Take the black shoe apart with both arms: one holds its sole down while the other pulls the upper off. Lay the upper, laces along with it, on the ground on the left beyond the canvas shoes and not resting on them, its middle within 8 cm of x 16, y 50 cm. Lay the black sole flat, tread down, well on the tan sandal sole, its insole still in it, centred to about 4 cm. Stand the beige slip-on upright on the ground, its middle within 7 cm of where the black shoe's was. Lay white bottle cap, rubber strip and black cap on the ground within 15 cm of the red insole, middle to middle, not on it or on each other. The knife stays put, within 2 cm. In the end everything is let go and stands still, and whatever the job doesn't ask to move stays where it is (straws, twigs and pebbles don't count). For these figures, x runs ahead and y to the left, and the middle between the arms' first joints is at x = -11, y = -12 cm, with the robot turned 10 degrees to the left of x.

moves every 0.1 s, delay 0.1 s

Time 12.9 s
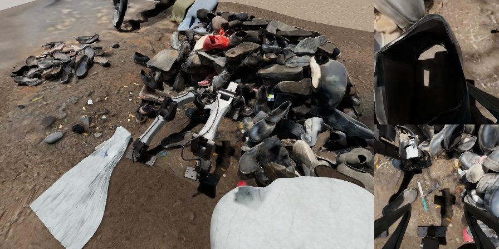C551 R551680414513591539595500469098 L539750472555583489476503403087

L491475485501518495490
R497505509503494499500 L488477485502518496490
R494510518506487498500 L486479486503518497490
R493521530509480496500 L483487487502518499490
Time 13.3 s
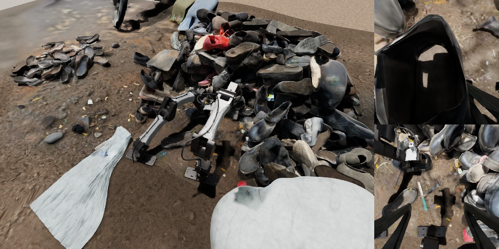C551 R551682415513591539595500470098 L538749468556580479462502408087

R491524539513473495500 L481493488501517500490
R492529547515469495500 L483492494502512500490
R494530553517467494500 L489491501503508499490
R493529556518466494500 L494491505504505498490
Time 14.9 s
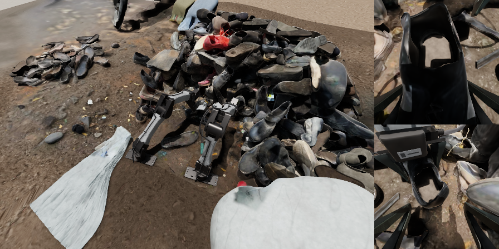C551 R550731454469580552576489564098 L527749466559574467453498412098

R496492503504496503500 L503465514510502489500
R496493503503497502500 L505472510510503493500
R496492504503498501500 L504477509509502495500
R496492504503498501500 L503481507508502497500
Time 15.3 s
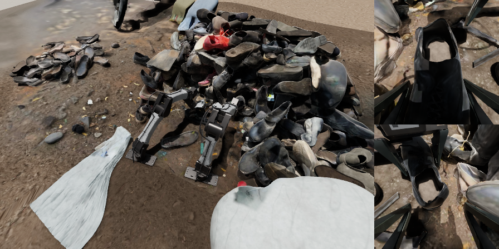C551 R550731454468579552575487565098 L527745468564570467454500411098

R497493504503498501500 L503484506507501499500
R498492503503498501500 L503484506507501499500
R498493503503498501500 L502483506507501499500
R498493503503498501500 L501483508507501499500
R497493504503498502500 L501483508507501499500
R497493504503498501500 L501483508507501499500
R497492504503498501500 L501483507507501499500
R497493503503498502500 L501483508507501499500
R498493503503498501500 L501485507507501499500
R497492504503498501500 L500486506507501499500
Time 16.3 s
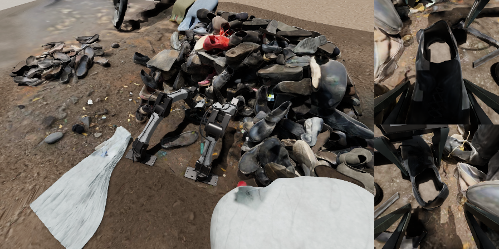C551 R550731454468579552575487565098 L527744468564570468454501411098

R497493504503498501500 L500487506507501499500
R497492504503498501500 L500487506507501499500
R498492503503498501500 L500487506507501499500
R498492503503498501500 L500487506507501499500
R498492503503498501500 L500487506507501499500
R497493504503498501500 L500487506506501499500
R497493504503498501500 L500489506505500500500
R498493503503498502500 L500493504504500500500
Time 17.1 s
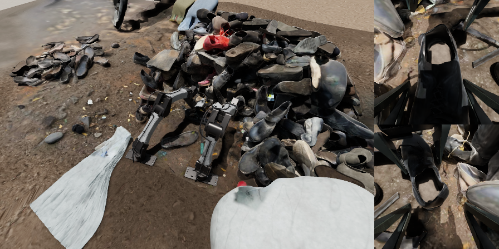C551 R550731454468579552575487565098 L527742469564570469453504412098

R498493503503499501500 L500496504503500500500
R498493504503498501500 L500496504
R497493504503498502500 L500496504
R498493503503499502500 L501496503
R497493504503498501500 L500496503
R497493504503498502500 L500496504
R497493504503498502500 L500496504
R497493503503498501500 L500496504
R497493504503498501500 L500496503
R497493504503498502500 L501496503
R499506500501497502500 L503496497501500501500
R501520496498496503500 L505497491499500502500
R501531496496495503500 L506498488498499503500
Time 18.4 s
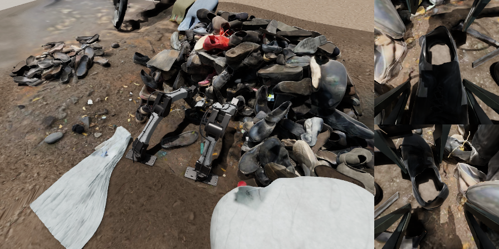C551 R550731454468579552574487566098 L527742469564570469453504412098

R501540496495494504500 L506500485497499503500
R495535501496493504500 L504502488497499504500
R489526507498492504500 L502503493498498503500
R484519511498494504500 L500504498499498503500
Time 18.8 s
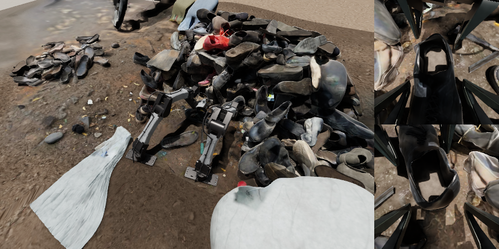C551 R550742453464582545571493570098 L529741465563570468452503412098

R482516514498496505500 L499504500499498502500
R480515514498496505500 L499503503
R482517512497497506500 L498504505
R488512509498499505500 L498503505
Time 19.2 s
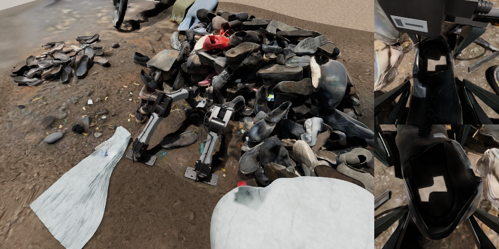C551 R545748455460583540567497574098 L529741465563571468452503412098

R493506506499500504500 L499503503
R496500504500500504460 L500504502500498502460
R497500503500500503460 L499505501499499502460
R498498501500500503460 L499505502499499502460
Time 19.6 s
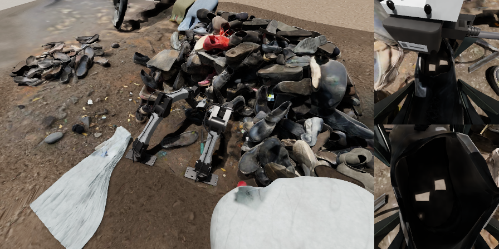C551 R544750456459582538567499574085 L529741465563571468452503412076

R499496500501500503460 L500505503500498501460
R499497500501500503460 L500504502500498501460
R497497500 L500505502500499501460
R497496500 L500505502
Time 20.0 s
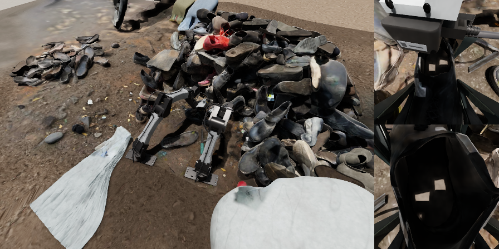C551 R544750456459582538567499574085 L529741465563571468452503412074

R497497500 L500505502
R497497500 L500505502
R497497500 L497490504500499500490
R497497500 L493475505500499498490
R497497500 L484468509
R497497500 L476462512500499497490
R497497500 L469459515500499496490
R497497500 L466460515500500496490
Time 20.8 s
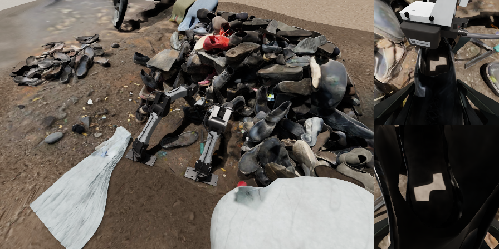C551 R544750456458582539567499574085 L524736468563572469453502412074

R498497500 L465463507498500497490
R499498500 L464461501497499496490
R497479503504499504490 L461452495499497494490
R493459506508499507490 L458446490501494494490
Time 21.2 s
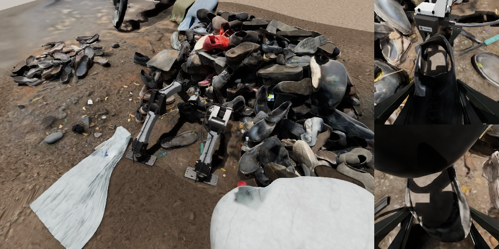C551 R543749456457581539567500575085 L513729472563572471455502411074

R495450504509498507490 L456450481498493496490
R496443501510498507490 L457455478495493497490
R496442499509498505490 L465468481494494498490
R495447497508499505490 L472479484493496498490
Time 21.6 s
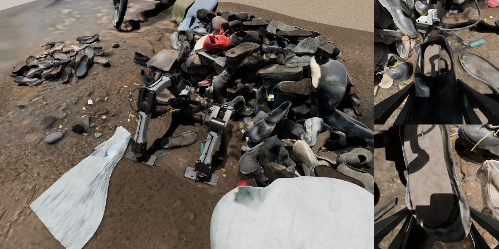C551 R543743457453578542566500575085 L498712469566572478463506407074

R494458498507498504490 L485490487493498498490
R493467499506498504490 L494496490493499498490
R496476499504499503490 L499499492494500498490
R497481499503499501490 L500500494495500498490
